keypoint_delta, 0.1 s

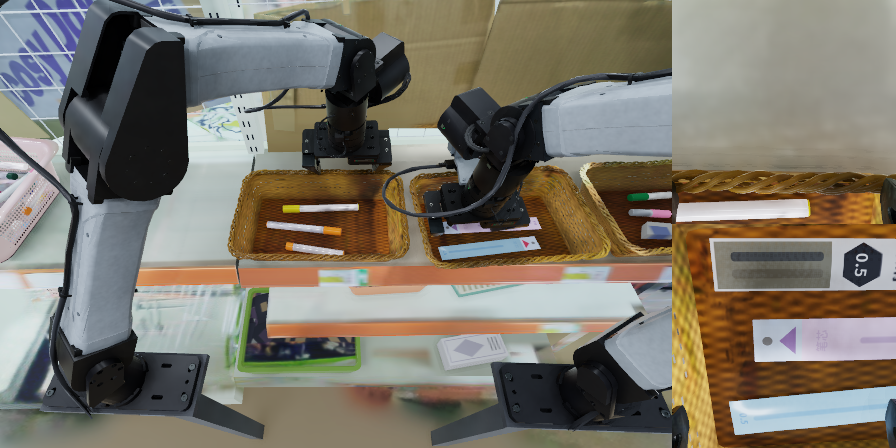R 200 483 328, 1 99 15, 100 -2 6, 98. L 8 459 446, 0 97 23, 100 0 1, 98. Camera 533, -2 82 57, 100 2 0

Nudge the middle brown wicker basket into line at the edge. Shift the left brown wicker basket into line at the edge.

R501494547490496507499500510 L501521504496504486496500490
